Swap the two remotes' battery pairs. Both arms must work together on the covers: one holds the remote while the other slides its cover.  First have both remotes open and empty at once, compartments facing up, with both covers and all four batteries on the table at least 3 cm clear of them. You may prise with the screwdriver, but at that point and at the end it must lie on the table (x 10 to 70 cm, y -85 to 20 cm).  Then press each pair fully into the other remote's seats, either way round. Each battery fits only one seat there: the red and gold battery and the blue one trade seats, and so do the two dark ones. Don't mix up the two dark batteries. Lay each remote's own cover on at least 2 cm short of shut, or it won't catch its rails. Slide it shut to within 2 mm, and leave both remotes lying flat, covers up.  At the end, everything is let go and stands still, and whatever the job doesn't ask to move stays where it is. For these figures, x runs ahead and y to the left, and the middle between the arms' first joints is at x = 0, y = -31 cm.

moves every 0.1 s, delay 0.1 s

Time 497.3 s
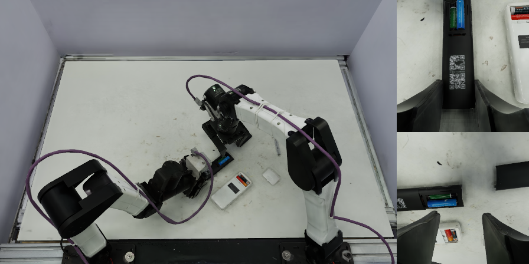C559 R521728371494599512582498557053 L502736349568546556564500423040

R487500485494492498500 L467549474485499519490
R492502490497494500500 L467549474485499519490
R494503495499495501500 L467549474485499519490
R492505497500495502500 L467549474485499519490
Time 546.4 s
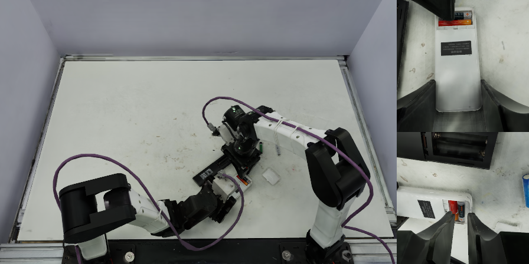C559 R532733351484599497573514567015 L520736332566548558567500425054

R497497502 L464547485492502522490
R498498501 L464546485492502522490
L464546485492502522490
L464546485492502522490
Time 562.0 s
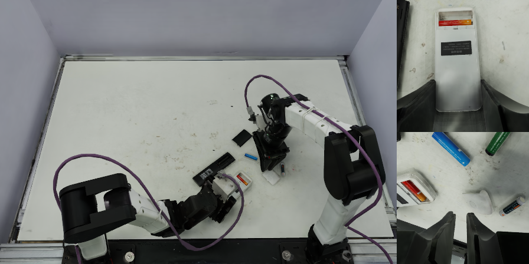C559 R549730355479597490592523532013 L520736332565548559567500426054

R461492489498475519500 L465546485492503522490
R470493492498481515500 L465547485492503522490
R472493493499482515500 L465546484492503522490
R474492494499484514500 L465546485492503522490
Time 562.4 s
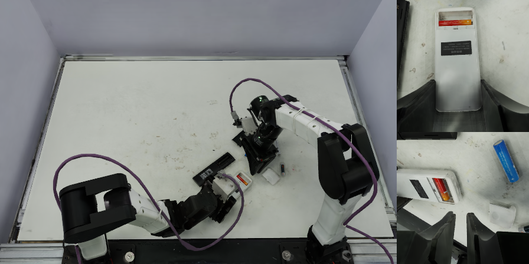C559 R540730351469594483579535549013 L520736332565548559567500426054

R474492494499484514500 L465546485492503522490
R477492495499487512500 L465547485492502522490
R482496496499490510500 L465546485492503522490
R486499497499492509500 L465546485492503522490
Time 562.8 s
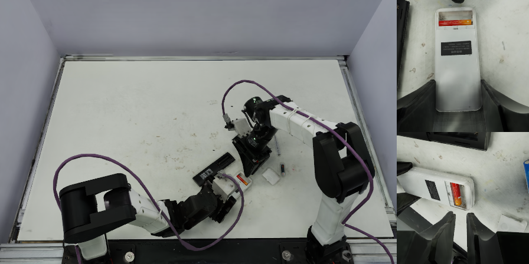C559 R535730350464591479571541557013 L520736332565548559567500426054

R487502498500493508500 L464547485492503522490
R487503498500493508500 L465547485492503522490
R487505498500493507500 L465547485492503522490
R488506497500494507500 L465547485492503522490
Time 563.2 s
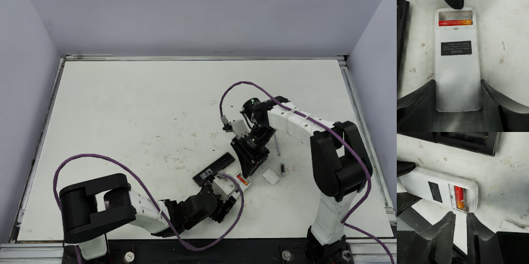C559 R534731350463590477568543559013 L520736332565548559567500426054

R489505497499495506500 L465547484492503522490
R491502496499495506500 L465546484492503522490
R492501496499496506500 L465546485492503522490
R492500496499496506500 L465546485492502522490
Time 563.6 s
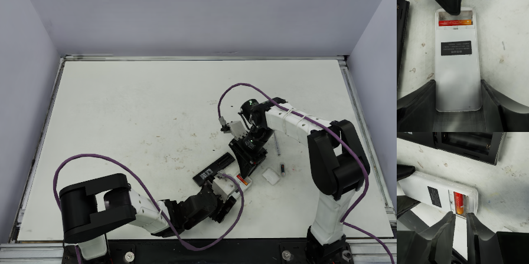C559 R533732350463590477567544560013 L520736332565548559567500426054

R493499496499496506500 L465546485492503522490
R493499495499496505500 L465547485492503522490
R494500495499497504500 L464547485492502522490
R496500496499498503500 L465547485492503522490
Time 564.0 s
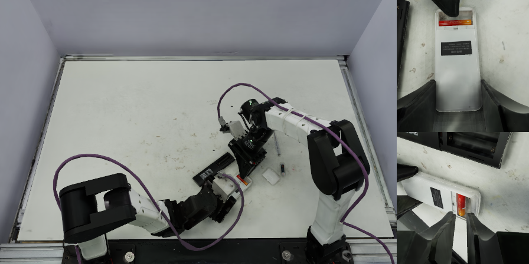C559 R532732349460588476564546561013 L520736332565548559567500426054

R498500498 L464547485492503522490
L465546485492502522490
L465546485492503522490
L465546485492503522490
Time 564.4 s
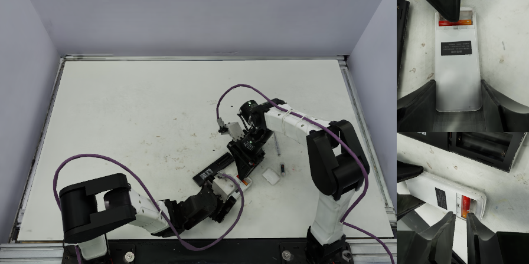C559 R531732349459587474562548562013 L520736332565548559567500426054

L465547485492503522490
R502501501 L465546485492503522490
R502502501499500499500 L465546485492503522490
R502503501 L465547485492503522490
R501502500 L465547485492503522490
L465547485492503522490
R500498502 L465547485492503522490
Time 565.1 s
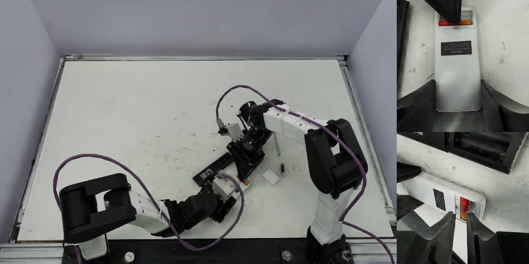C559 R531733348459587473563548561013 L520736332565548559567500426054

R501498502 L465546485492503522490
R500498502 L465546484492503522490
R500498502 L465547484492503522490
R500498502 L465547485492503522490
R500498502 L465547485492503522490
R500498502 L464547485492502522490
R500498502 L465546485492503522490
R500498502 L465546485492503522490
R500498502 L465547485492503522490
R500498502 L465547485492503522490
R500498502 L465546485492503522490
R501499501 L465547485492503522490
L465547485492503522490
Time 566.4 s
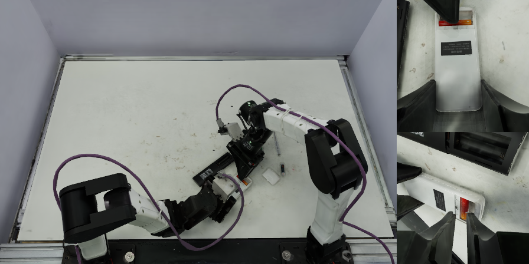C559 R531733349459587474562548562013 L520736332565548559567500426054

L465547485492503522490
L465546485492503522490
R501503499499500499500 L465546484492503522490
R502506498498501498500 L465546484492503522490
R502509497497501498500 L465547485492503522490
R502509497497501498500 L465547485492503522490
R502509497497500498500 L465547485492503522490
R502509497497500498500 L465546485492503522490
R502508497497500498500 L465546485492503522490
R502507498 L465547485492503522490
